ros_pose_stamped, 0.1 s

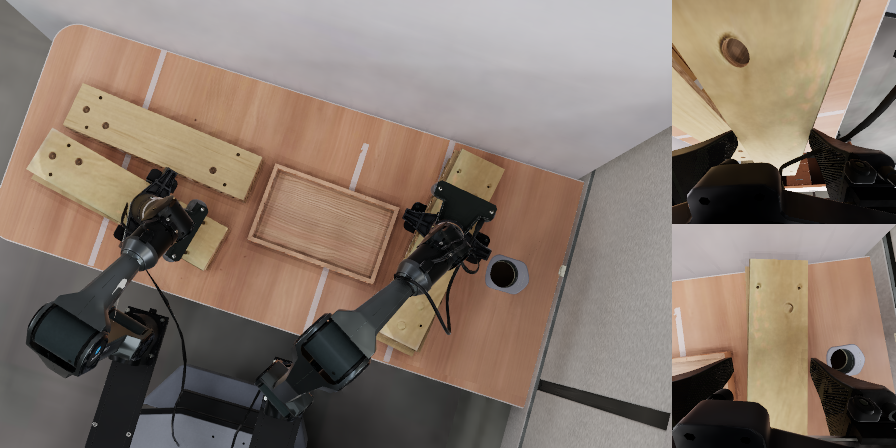R 372 -333 95, 28 -6 -96, -14 -99 2, 99. L 224 218 89, 8 50 -86, -99 17 0, 91. Camera 137 -197 1521, 12 4 -99, 33 -94 0
right_pose: {position: {x: 0.3723, y: -0.3326, z: 0.0945}, orientation: {x: 0.987, y: -0.066, z: 0.145, w: 0.018}}
right_gripper: {position: 0.0985}
left_pose: {position: {x: 0.2240, y: 0.2177, z: 0.0894}, orientation: {x: -0.623, y: 0.737, z: 0.172, w: 0.200}}
left_gripper: {position: 0.0914}

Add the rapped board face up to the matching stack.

right_pose: {position: {x: 0.3640, y: -0.3375, z: 0.0828}, orientation: {x: 0.990, y: -0.069, z: 0.123, w: 0.007}}
right_gripper: {position: 0.0998}
left_pose: {position: {x: 0.2252, y: 0.2199, z: 0.0834}, orientation: {x: -0.634, y: 0.731, z: 0.168, w: 0.187}}
left_gripper: {position: 0.0509}
